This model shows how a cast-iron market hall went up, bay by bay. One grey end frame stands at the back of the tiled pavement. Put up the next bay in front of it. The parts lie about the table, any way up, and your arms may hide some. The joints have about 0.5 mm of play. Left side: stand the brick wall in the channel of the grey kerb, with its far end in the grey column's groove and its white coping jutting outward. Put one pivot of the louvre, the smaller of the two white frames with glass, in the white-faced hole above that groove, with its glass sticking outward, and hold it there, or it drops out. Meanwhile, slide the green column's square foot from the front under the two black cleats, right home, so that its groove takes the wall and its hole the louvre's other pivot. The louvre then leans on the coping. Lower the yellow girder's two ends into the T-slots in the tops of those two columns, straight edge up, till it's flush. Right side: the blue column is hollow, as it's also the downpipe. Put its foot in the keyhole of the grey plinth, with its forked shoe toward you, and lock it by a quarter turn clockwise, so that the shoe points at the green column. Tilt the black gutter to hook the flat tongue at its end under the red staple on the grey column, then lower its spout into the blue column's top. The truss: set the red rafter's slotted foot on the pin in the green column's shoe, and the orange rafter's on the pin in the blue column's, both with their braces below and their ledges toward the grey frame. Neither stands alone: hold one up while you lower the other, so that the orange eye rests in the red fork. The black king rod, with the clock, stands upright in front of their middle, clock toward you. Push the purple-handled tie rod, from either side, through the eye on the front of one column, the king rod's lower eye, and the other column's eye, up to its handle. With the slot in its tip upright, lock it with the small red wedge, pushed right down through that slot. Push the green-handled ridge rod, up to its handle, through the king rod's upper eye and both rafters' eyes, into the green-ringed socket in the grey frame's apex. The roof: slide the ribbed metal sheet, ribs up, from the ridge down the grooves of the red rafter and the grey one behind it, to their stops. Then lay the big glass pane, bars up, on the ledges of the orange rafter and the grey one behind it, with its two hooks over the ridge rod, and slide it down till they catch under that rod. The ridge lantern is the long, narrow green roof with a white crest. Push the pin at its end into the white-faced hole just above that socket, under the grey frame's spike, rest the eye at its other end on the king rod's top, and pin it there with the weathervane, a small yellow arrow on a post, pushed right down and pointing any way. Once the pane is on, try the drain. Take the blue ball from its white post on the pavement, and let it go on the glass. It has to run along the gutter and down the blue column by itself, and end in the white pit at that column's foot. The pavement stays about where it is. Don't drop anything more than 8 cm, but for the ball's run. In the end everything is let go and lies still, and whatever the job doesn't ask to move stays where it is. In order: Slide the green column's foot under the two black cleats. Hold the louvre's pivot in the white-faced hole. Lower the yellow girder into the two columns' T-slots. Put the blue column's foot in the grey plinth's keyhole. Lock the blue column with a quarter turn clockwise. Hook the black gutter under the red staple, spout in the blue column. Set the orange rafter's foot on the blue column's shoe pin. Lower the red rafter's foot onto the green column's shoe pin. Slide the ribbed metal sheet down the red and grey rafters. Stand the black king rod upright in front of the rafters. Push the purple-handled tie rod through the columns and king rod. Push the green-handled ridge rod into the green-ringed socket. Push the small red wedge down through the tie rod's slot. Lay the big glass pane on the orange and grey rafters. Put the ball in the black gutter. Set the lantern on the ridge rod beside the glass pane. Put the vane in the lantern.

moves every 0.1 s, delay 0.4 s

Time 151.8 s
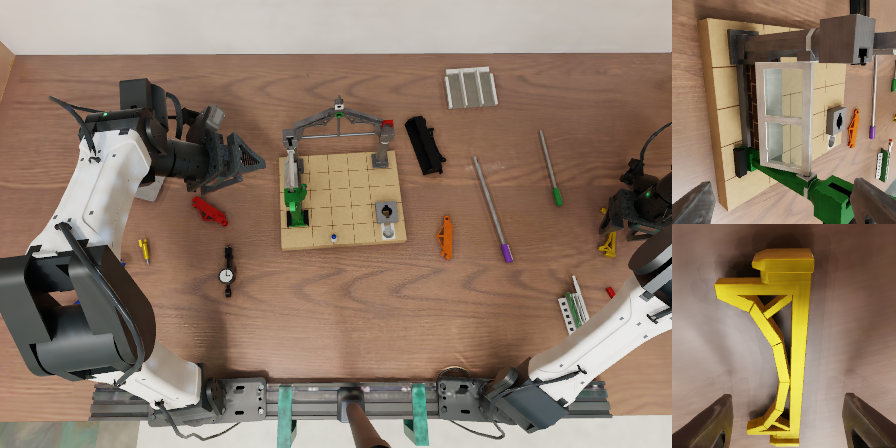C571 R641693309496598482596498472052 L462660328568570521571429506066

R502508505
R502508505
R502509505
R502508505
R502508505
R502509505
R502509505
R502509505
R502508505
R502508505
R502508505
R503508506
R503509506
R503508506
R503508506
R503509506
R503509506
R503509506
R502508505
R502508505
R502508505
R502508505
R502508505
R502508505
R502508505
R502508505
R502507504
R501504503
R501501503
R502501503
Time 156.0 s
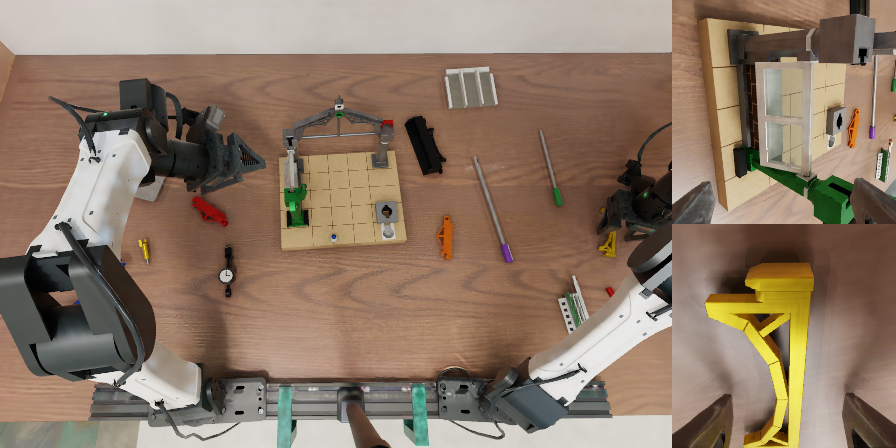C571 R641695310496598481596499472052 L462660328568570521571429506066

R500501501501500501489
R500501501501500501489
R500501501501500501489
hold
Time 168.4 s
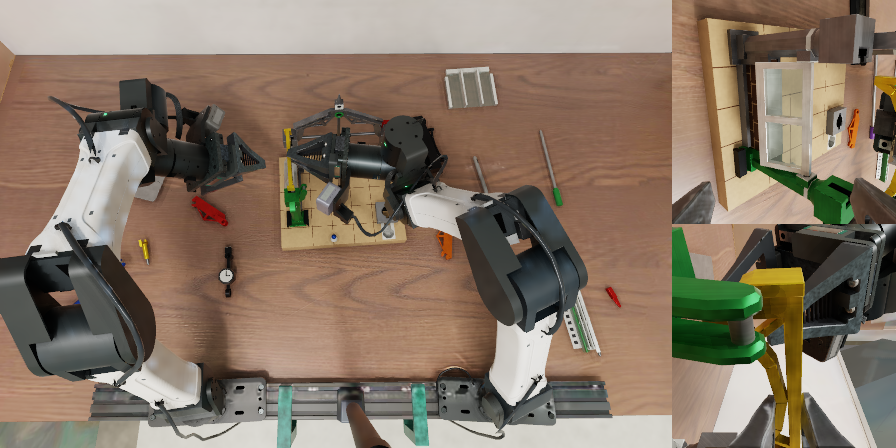C571 R480652331401500510500400502012 L462660328568570521571429506066

R500497503
R500497503
R500497503
R500497503
R500497503
R500498503
R500499502
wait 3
R500503503499501501490
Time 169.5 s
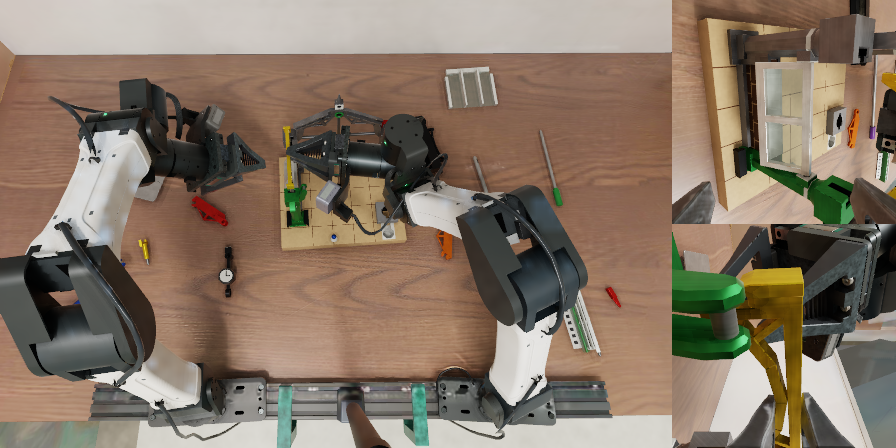C571 R480651332401499510501400501012 L462660328568570521571429506066

R500505505496501502490
R500507505494502502490
R501505504494502502490
R501502503495501501490
R501502502496501500490
R500502502496501500490
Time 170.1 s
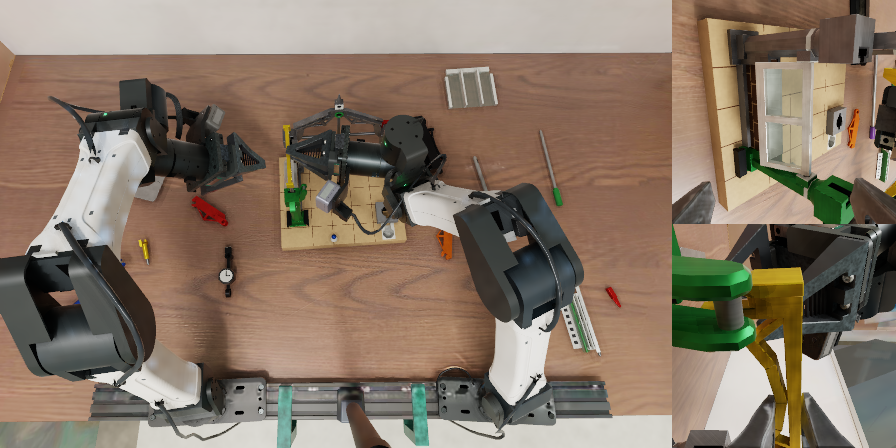C571 R479652333401498511502400500012 L462660328568570521571429506066

R500502502497501500490
R500502501497501500490
R500502501497501500490
R500502501497501500490
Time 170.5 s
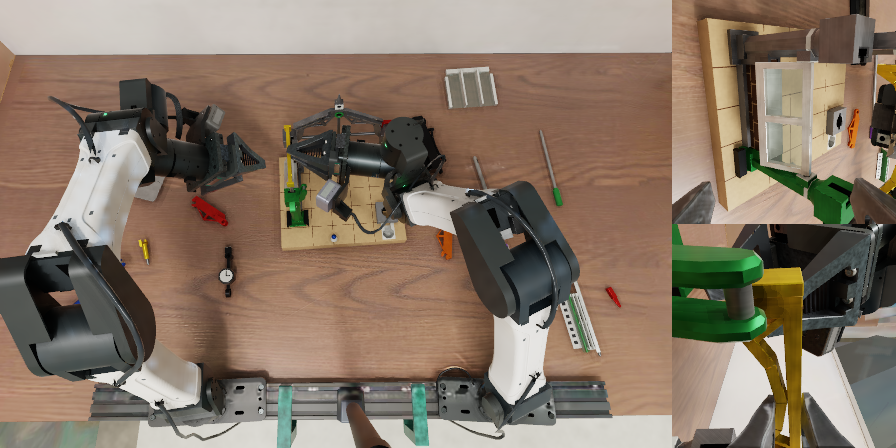C571 R480652333401497511503400502012 L462660328568570521571429506066

R500502501497501500490
R500502501497501500490
R500502501497501500490
R500502501
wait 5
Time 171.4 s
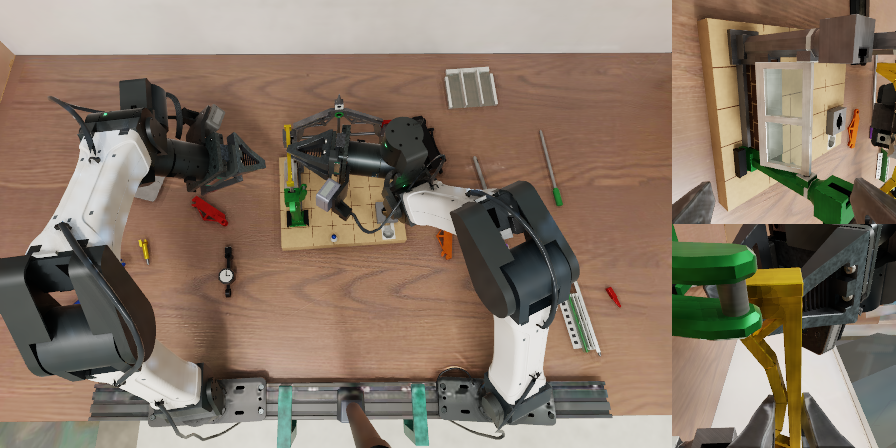C571 R480652333401497512503400503012 L462660328568570521571429506066

hold
R498503498
R496504496498499500490
R496504496
R497503497
R498501497
R498500497
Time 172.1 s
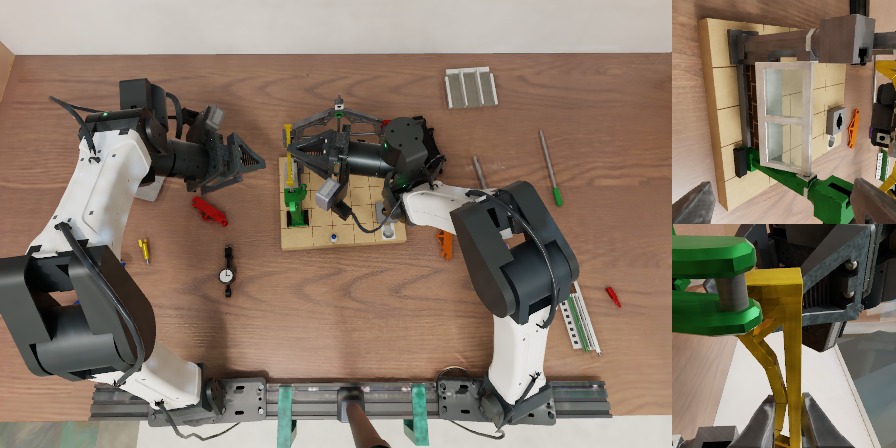C571 R480652334401497512503400504012 L462660328568570521571429506066

R498500497
R498500497
R498500497
R498500497
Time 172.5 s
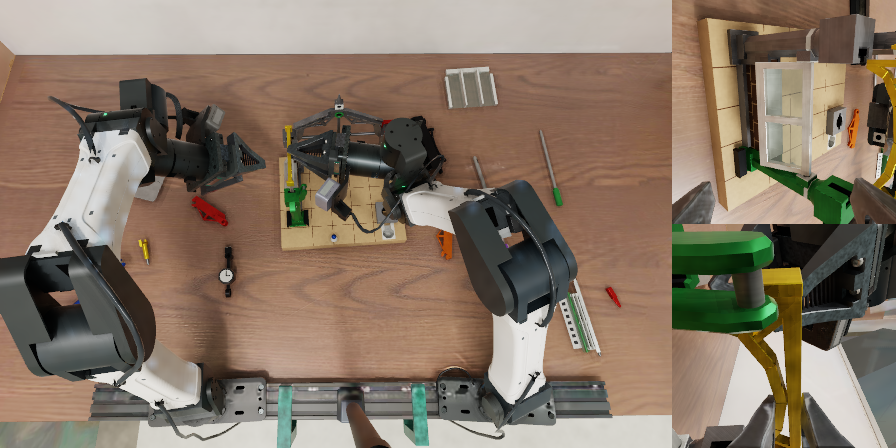C571 R480653334401497513503400506012 L462660328568570521571429506066

R498500497
R498500497
R499501497
R499501497
R499501498
R499501498
R499501498
R499501497
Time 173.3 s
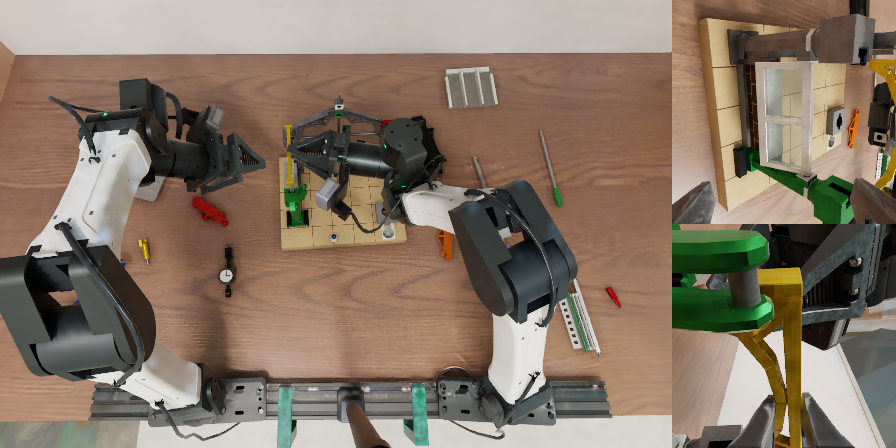C571 R480653334401497513504400505012 L462660328568570521571429506066

R498502497
R498502496
R498502496
R498502496
R499502497
R499502497
R499502497
R499502497
R499502497
R500502498
R500502498
R500501498
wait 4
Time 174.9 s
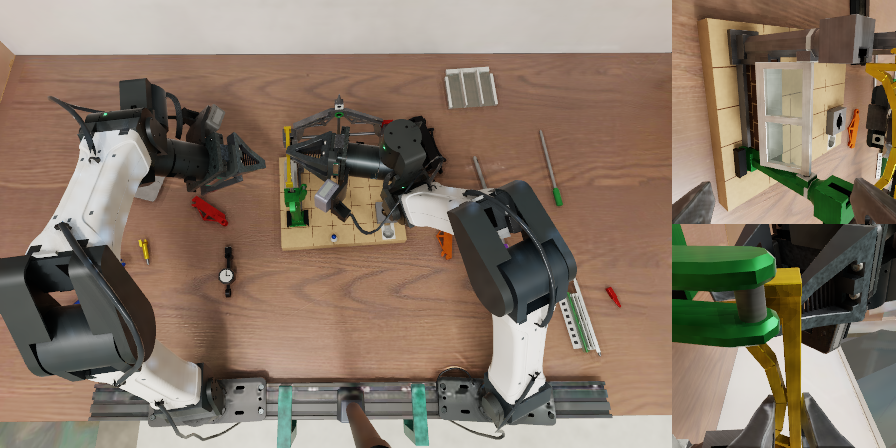C571 R479653333401497512503400506012 L462660328568570521571429506066

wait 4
R501501501
R502504502
R503506502
R503507502
R503507502
R503506502
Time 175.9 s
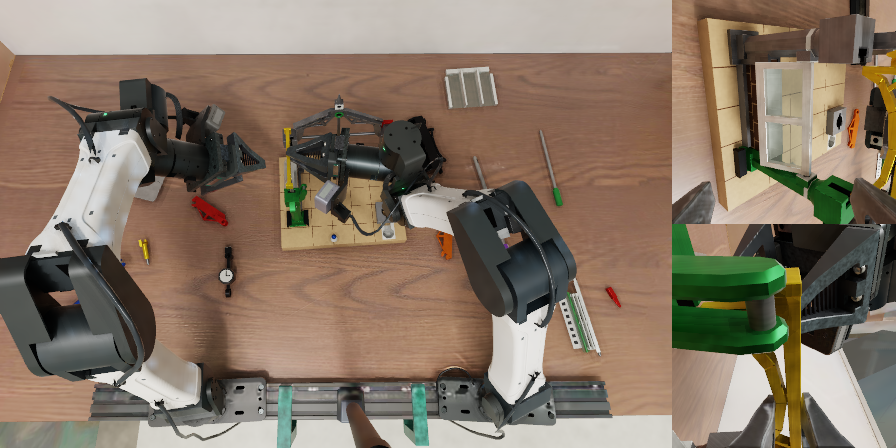C571 R479653333401497512504400505012 L462660328568570521571429506066

R503506502
R503505502
R502505501
R502505501
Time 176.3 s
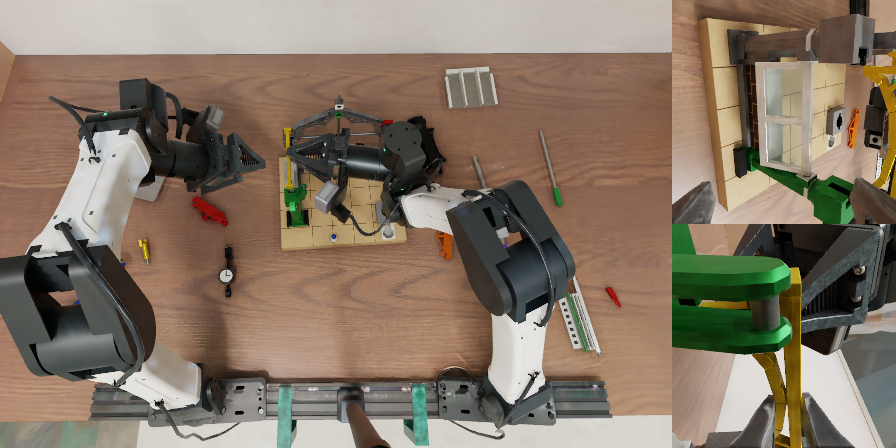C571 R479654333401497512504400505012 L462660328568570521571429506066

R501505501
R501505501
R500504501
R501504501
R501504501
R501504501
R500504501
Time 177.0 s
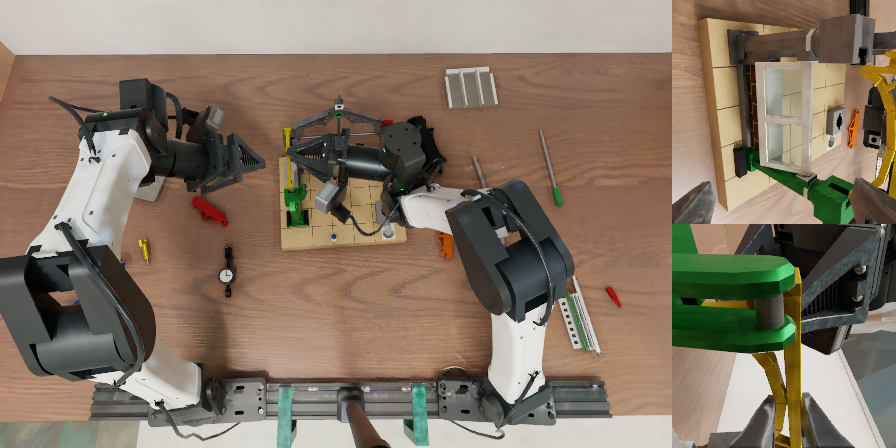C571 R479654333401497512504400505012 L462660328568570521571429506066

R500504501
R500504501
R500500501
R500496501
R501497500499499499490
R503497500497498499490
R500496499
R498496498500499500490
R498495500503500500490
R498497502504502499490
R501497504505502499490
R504498504506501499490
R504498501505500499490
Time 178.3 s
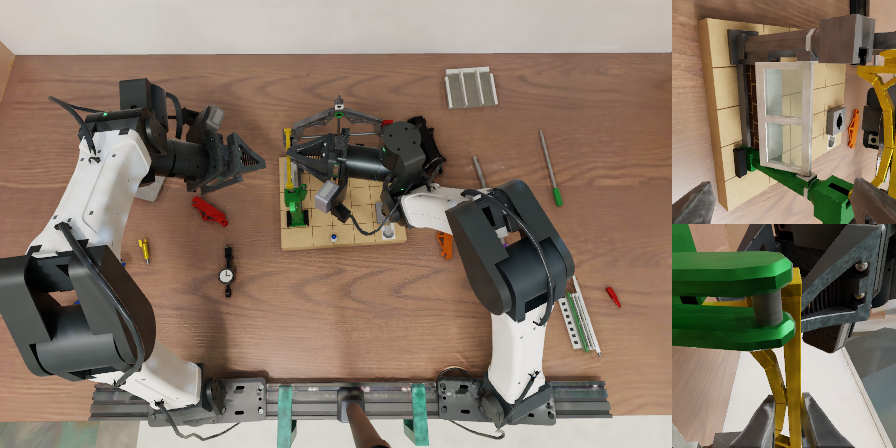C571 R479654333401497512504400507012 L462660328568570521571429506066

R502499498503498499490
R500499498502498499490
R498499497500499500490
R498499500500500500490
R499500502500502500490
R502500504501502500490
R504501504502501499490
R503502501504499499490
R502502498505498499490
R500502498505498499490
R498503497504499499490
R498503500502500499490
R499503502500502500490
R502503504499502500490
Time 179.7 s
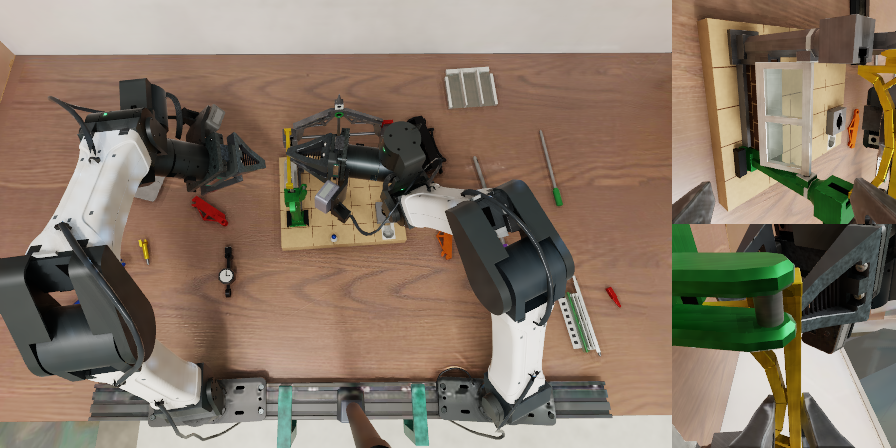C571 R479654333401497512504400506012 L462660328568570521571429506066

R504504504498501500490
R502504502499500499490
R500504499501499499490
R500503500
R500503500
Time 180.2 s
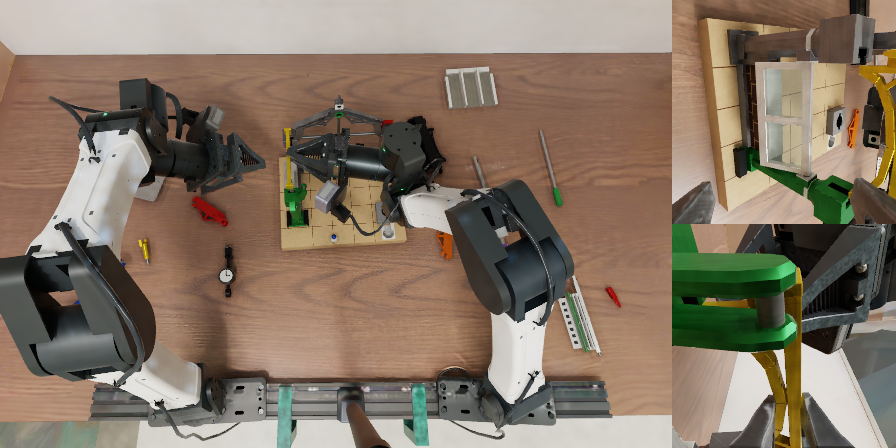C571 R479654333401497512504400506012 L462660328568570521571429506066

R500503501
R500503501
R501503501
R501503501
R500503501
R500503501
R500503501
R501503501
R500503501
R500503501
R500503501
R499500500
R499497499
R500498499500499499490
R502497498498497500490
R499497497499498500490
R496497496
R496498499502500499490
R497498502504502499490
R501498504506503499490
R504498504507502499490
R504499501504500499490
R502501497502497499490
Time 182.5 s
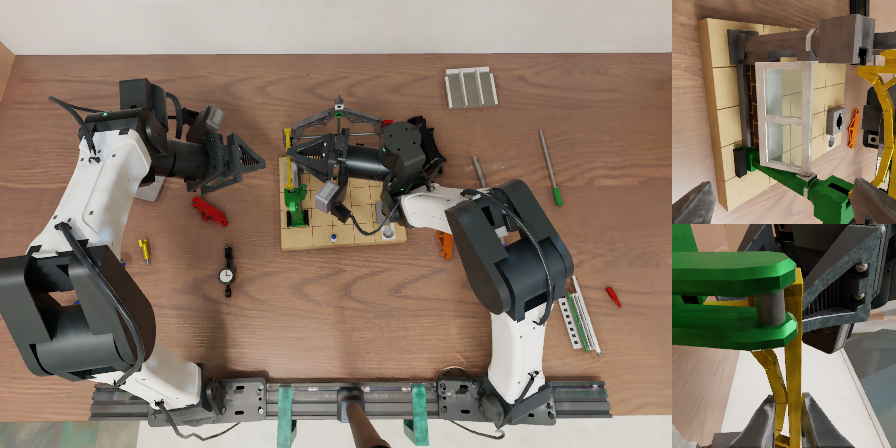C571 R479654333401497512504400507012 L462660328568570521571429506066

R499501496499497499490
R496502496497498500490
R496501499497500500490
R497502503496503500490
